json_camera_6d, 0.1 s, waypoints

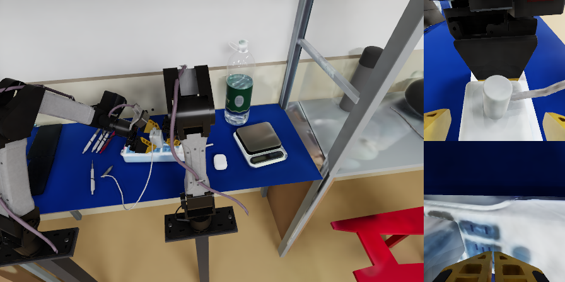R -141 7 884, -34 71 61, 94 26 22, 0. L -199 -9 874, 91 32 25, -5 70 -71, 71. Camera 708, 0 -69 -73
{"right": {"position": [-0.141, 0.007, 0.884], "rotation": [0.009, -0.651, 0.759, 0.940, 0.264, 0.215], "gripper": 0.000}, "left": {"position": [-0.199, -0.009, 0.874], "rotation": [0.405, -0.636, -0.657, -0.049, 0.702, -0.710], "gripper": 0.071}}

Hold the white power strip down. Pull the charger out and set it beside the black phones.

{"right": {"position": [-0.141, 0.006, 0.884], "rotation": [0.011, -0.653, 0.757, 0.939, 0.266, 0.216], "gripper": 0.000}, "left": {"position": [-0.200, -0.011, 0.881], "rotation": [0.427, -0.625, -0.654, -0.033, 0.712, -0.702], "gripper": 0.071}}
